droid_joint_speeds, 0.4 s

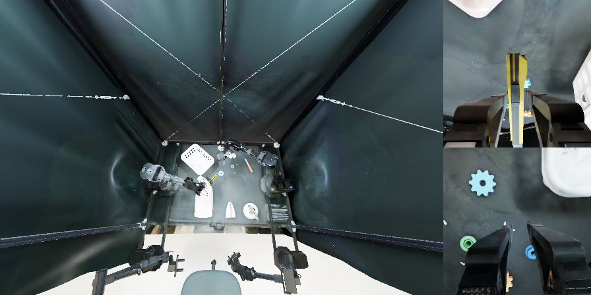R joints -36 25 -12 26 72 -92, 208 -12 137, -29 33 -90, 65 76 7, 16. L joints -13 2 33 43 44 92, 18 73 107, 41 -40 -82, 70 71 0, 20. Camera -241 1 1259, 45 -1 -89, 1 -100 2

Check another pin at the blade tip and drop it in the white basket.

[-0.11, -0.03, 0.22, -0.07, 0.08, -0.60, 0.75, 0.00, 0.00, 0.00, 0.00, 0.00, 0.00, 1.00]
